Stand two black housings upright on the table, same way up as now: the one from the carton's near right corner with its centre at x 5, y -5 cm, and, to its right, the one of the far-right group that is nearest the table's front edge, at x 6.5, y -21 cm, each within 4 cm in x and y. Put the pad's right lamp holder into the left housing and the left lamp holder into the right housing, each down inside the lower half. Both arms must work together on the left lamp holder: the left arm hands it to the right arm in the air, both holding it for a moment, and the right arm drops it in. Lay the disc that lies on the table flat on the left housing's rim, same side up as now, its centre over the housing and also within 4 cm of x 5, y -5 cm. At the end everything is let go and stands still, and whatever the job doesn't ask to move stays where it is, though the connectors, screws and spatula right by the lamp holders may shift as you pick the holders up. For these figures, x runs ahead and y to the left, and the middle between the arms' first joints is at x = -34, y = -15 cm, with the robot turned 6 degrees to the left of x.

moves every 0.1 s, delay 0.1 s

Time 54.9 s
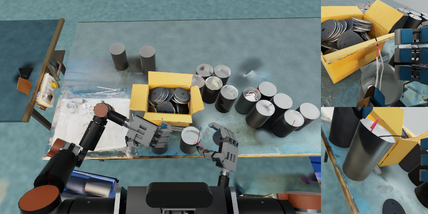C561 R552760340435565539434479428110e617781263 L485752350526576559596474491032e396746321

L444489510490495498500
L443495515490491499500
L444503520489487500500
L446508524488484500500
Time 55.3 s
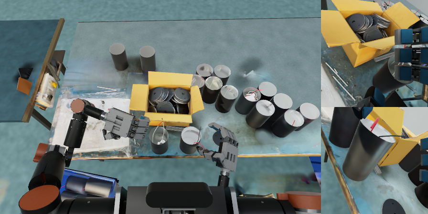C561 R552760340435565539434479428110e617781263 L460748356523585548596471505032e381746320

L450514528488480500500e476509487
L453518532487478500500e480511486
L457522535488477499500
L460525536489475499500
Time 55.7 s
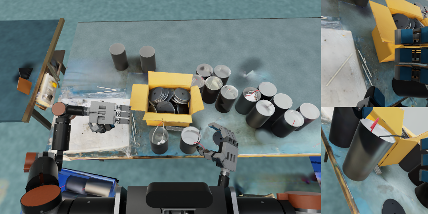C561 R552760340435565539434479428110e617781263 L438755369510593536588475540032e370749315

L462528536490476499500
L463529537492476499500
L464529536494476499500
L465531535495477499500
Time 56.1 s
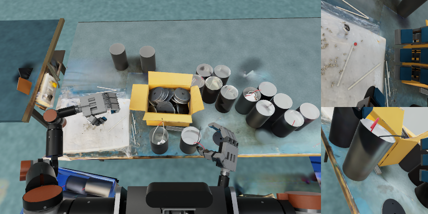C561 R552760340435565539434479428110e617781263 L422767387500597524565482574032e365754309

L464531535497476500500
L464529534498476501500
L462528533500476502500
L461526533502476502500
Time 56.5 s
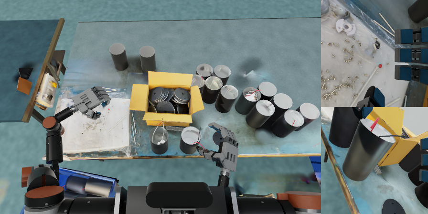C561 R552760340435565539434479428110e617781263 L405780403491598519533485593032e365760304

L459522532504475503500
L457518532505473504500
L460516528506476504500
L465514525506480504500e534509506
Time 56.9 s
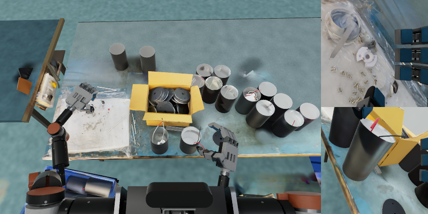C561 R552760340435565539434479428110e617781263 L386789418477595520495478597032e372766301

L480513516503489501500e525502510
L494512508
L497506504
hold
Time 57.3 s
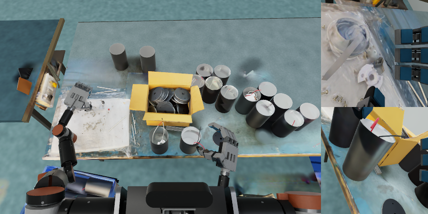C561 R552760340435565539434479428110e617781263 L378795425471594520482474595032e380767304

hold
hold
L498502502500500500490
L495505503500500500490
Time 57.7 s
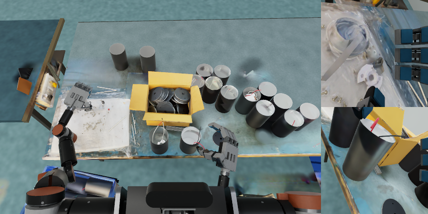C561 R552760340435565539434479428110e617781263 L377795425472594520482474595028e380766304

L492508504
L490511505
L495508504
L499504501
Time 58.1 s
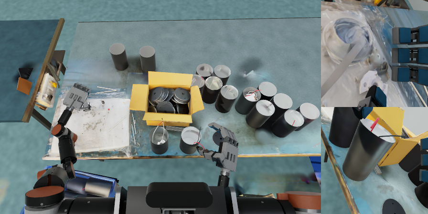C561 R552760340435565539434479428110e617781263 L374799427471594520482474595021e381764307

hold
hold
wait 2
L500501500
hold
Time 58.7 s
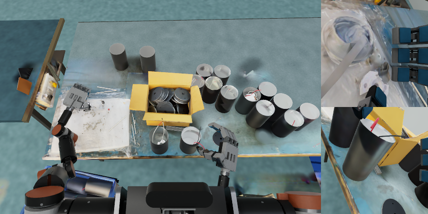C561 R552760340435565539434479428110e617781263 L374799427472594520482474595021e381763308

L500501501
L500502501
L500503500
L500502500
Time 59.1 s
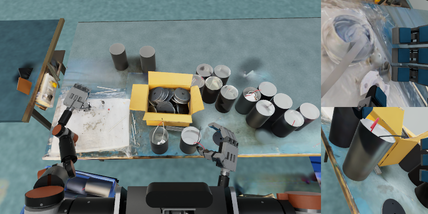C561 R552760340435565539434479428110e617781263 L374800427472594520482474595020e381763309

L500500500
hold
hold
hold
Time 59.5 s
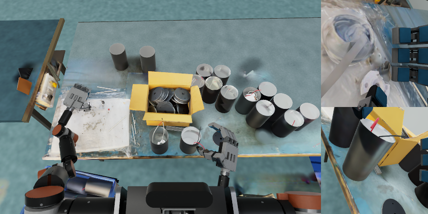C561 R552760340435565539434479428110e617781263 L374800427472594520482474595020e381763309

L500501500
hold
L503500501500497500500
L506500501500495500500
L512501504500491500500
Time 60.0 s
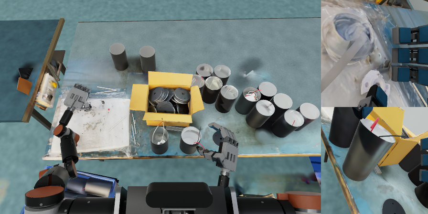C561 R552760340435565539434479428110e617781263 L375800427471594520479474594020e384764308

L515501508500486500500
L516501511500485499500
L516500514500484499500
L516499515500485498500
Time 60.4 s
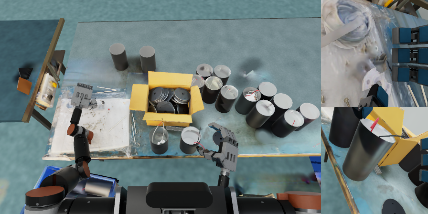C561 R552760340435565539434479428110e617781263 L379801431466593513460473588019e399764309

L516499515500486497500
L512499511500489498500
L511498507501494497500
L505495503501497498500
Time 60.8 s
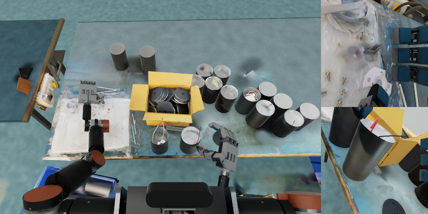C561 R552760340435565539434479428110e617781263 L384801437465593506444473578020e416752317

L502492501
L500495500
hold
hold
